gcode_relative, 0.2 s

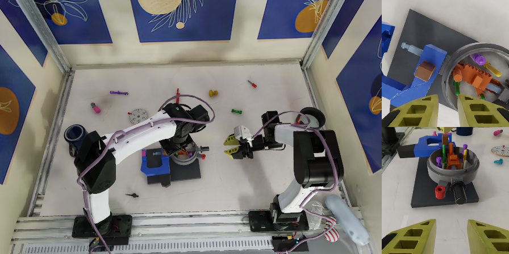R 247 -140 101, 1 95 -32, 100 -1 -1, 26. L 238 55 130, 16 17 -97, 52 -85 -7, 16. Camera -175 -7 977, 51 0 -86, -3 -100 -1

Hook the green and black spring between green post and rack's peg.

T1 G91 G1 X0.0 Y0.0 Z0.0 A0.0 B0.0 C0.0 S27.1
T2 G91 G1 X0.2 Y-0.4 Z-0.7 A0.1 B0.1 C-0.2 S17.1
